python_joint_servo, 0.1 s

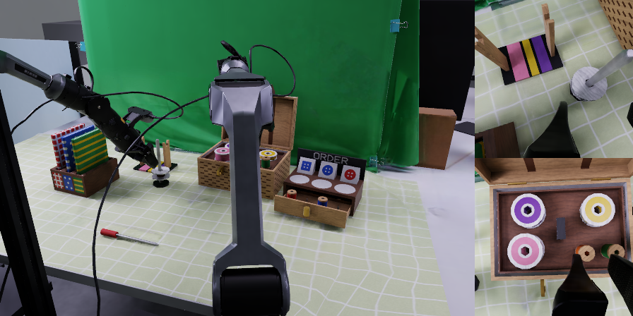R joints 24 126 -117 -13 65 33, 507 -133 140, 40 -5 -91, -12 -99 0, 33. L joints -22 105 -64 4 19 -3, 423 133 89, 54 -20 -81, -37 -93 -1, 65. Camera -370 -413 490, 87 31 -39, 34 -94 0
right.servo_j([0.414, 2.200, -2.049, -0.221, 1.130, 0.577])
right.gripper.move(0.033)
left.servo_j([-0.384, 1.828, -1.122, 0.066, 0.334, -0.049])
left.gripper.move(0.065)

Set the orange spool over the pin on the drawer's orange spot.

right.gripper.move(0.034)
left.servo_j([-0.390, 1.830, -1.131, 0.058, 0.350, -0.048])
